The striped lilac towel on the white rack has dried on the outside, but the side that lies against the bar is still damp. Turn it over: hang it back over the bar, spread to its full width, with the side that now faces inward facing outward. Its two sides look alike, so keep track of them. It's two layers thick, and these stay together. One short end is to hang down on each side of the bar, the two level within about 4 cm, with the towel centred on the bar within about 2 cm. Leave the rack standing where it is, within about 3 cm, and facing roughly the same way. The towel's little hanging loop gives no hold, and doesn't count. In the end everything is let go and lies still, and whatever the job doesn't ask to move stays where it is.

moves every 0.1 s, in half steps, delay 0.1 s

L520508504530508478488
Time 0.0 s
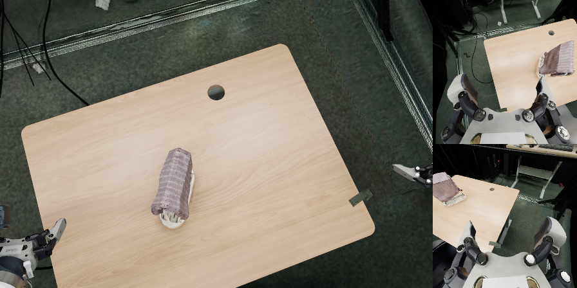C570 R604724334435529571574499568126e617746227 L413715291495558581600497508126e429724175

L539516508559516458488
L534538498558512436482
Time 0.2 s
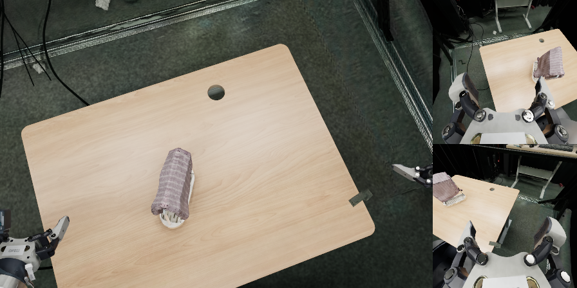C570 R604724334435529571574499568126e617746227 L418715293509537592598483497116e438729172

L530540497546512427489
L530542499532512420483
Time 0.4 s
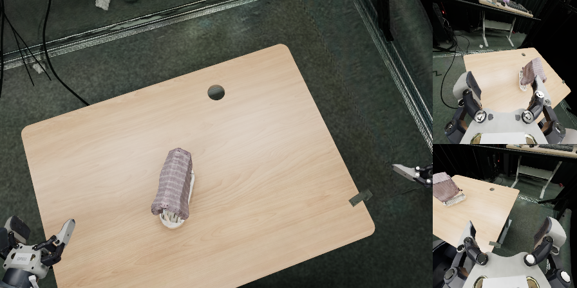C570 R604724334435529571574499568126e617746227 L423717293522516596590459486106e448734170

L531546501518512416489
L535548503502514413483
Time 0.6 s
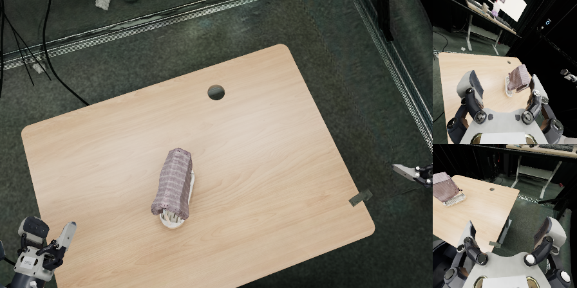C570 R604724334435529571574499568126e617746227 L426721293529500596573435478096e453737171

L539552502490516411489
L539552502477514413484
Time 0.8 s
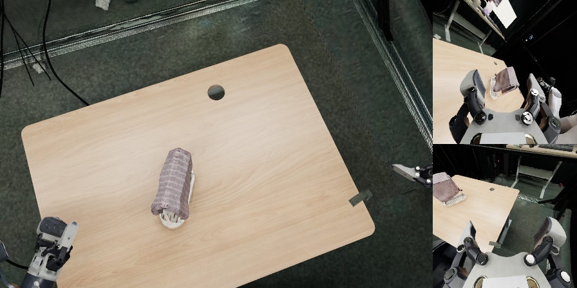C570 R604724334435529571574499568126e617746227 L429725293533492594546415476086e456738171

L542552501468514416489
L541548496460514420486
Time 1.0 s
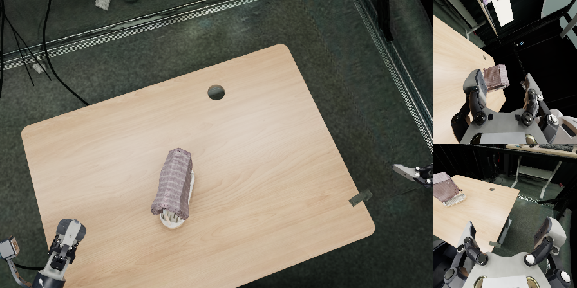C570 R604724334435529571574499568126e617746227 L433731293535492593516402485077e458738171

L541550496455514423491
L541548496450512427492
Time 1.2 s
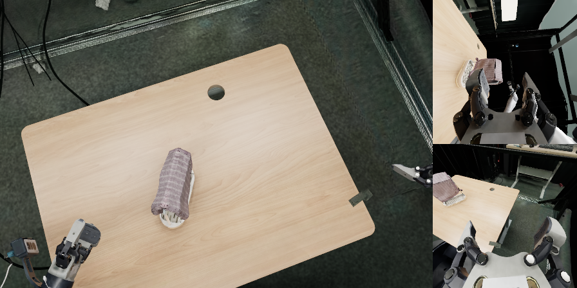C570 R604724334435529571574499568126e617746227 L437736293538497592487401502069e460738171

L542544494446512431500
L540542494444510432500
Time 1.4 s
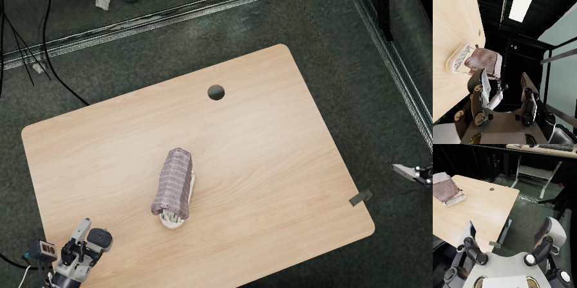C570 R604724334435529571574499568126e617746227 L441741292543505590462410523066e461739171

L537542495441508433500
L537540495440504437500
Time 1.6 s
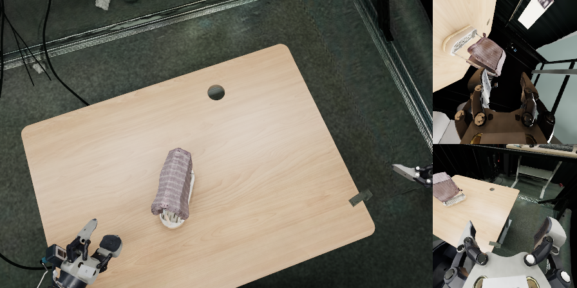C570 R604724334435529571574499568126e617746227 L444745291546512588447425538066e462739172

L533538496440500439500
L532540498440498445500
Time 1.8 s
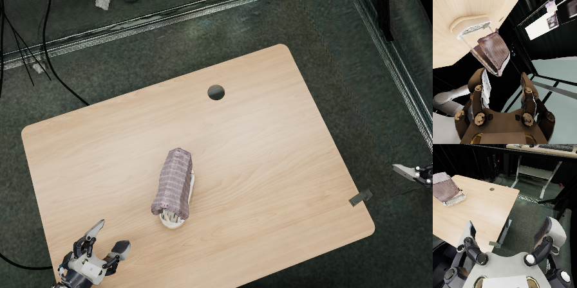C570 R604724334435529571574499568126e617746227 L448748292550518585430451552066e460739172

L544566493426502443500e375448463
L556580497426506449500e396458492
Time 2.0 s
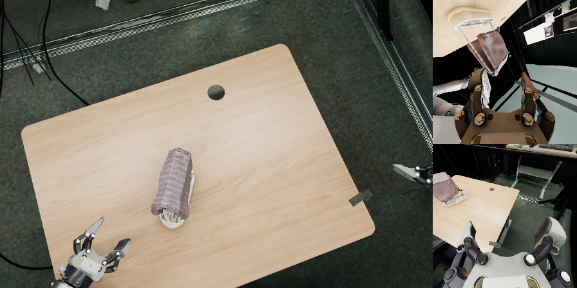C570 R604724334435529571574499568126e617746227 L449750293552521583424466556066e453736170

L560588504429510459500e409466517
L556578509445510474500e426474529
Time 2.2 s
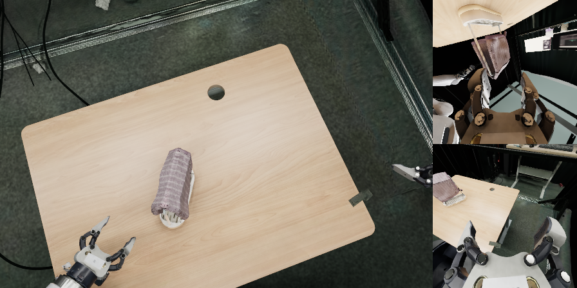C570 R604724334435529571574499568126e617746227 L453755293556529578422487561066e446734171

L546560514466510489500e446480531
L524528510488506498500
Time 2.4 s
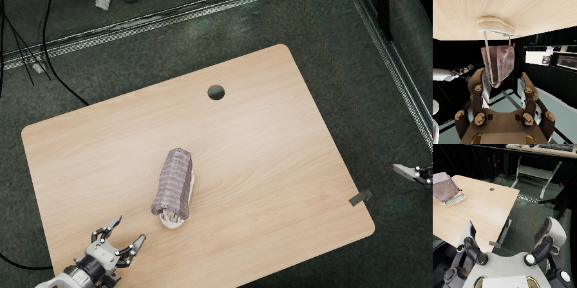C570 R604724334435529571574499568126e617746227 L457761294559535572423498564066e442732172

L505506504
hold
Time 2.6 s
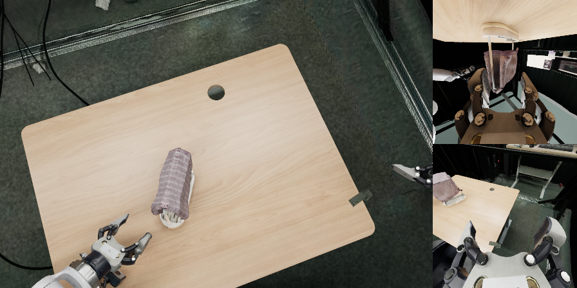C570 R604724334435529571574499568126e617746227 L459762295561537570424500565066e439731174

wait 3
L509504518
L519506533
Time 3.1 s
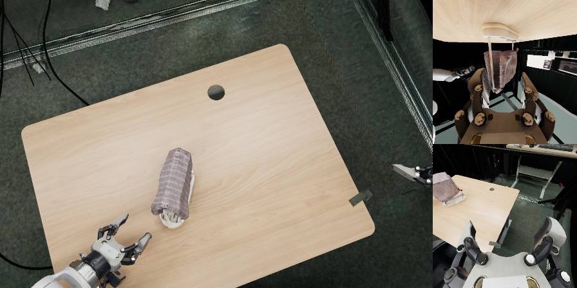C570 R604724334435529571574499568126e617746227 L459763296560537570424500565066e440732176

L526502538e478494531
L525502533e468486528
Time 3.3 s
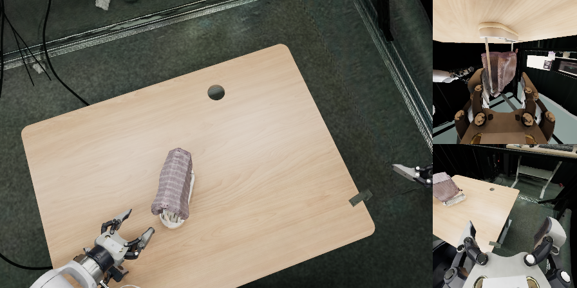C570 R604724334435529571574499568126e617746227 L461763301560536571424501564066e438731178

L524504524
L524502522
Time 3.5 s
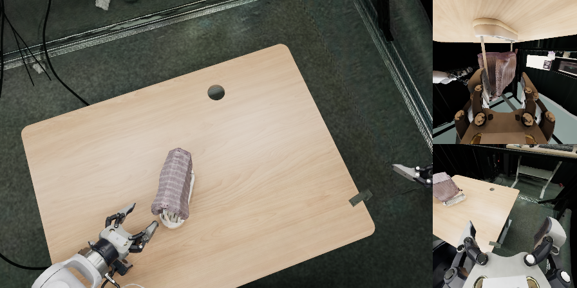C570 R604724334435529571574499568126e617746227 L463764303560537570424500565066e436731181

L519500525e484492524
L519500525e477488526
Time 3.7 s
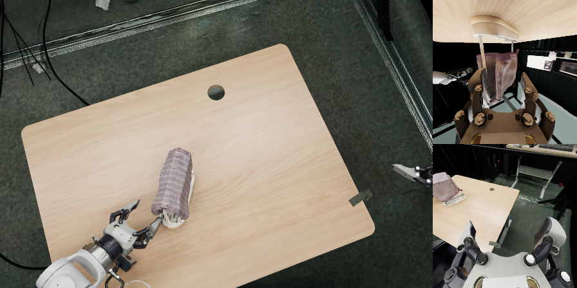C570 R604724334435529571574499568126e617746227 L465763306560536571424501565066e435730183

L512502529
L509500537500502500500
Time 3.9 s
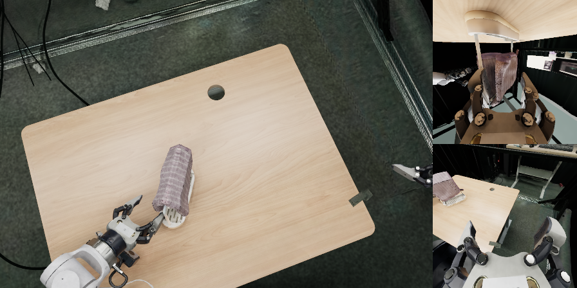C570 R604724334435529571574499568126e617746227 L466764308561537570424500565066e434730186

L497498541503502503500
L491496541506502508500e486490538
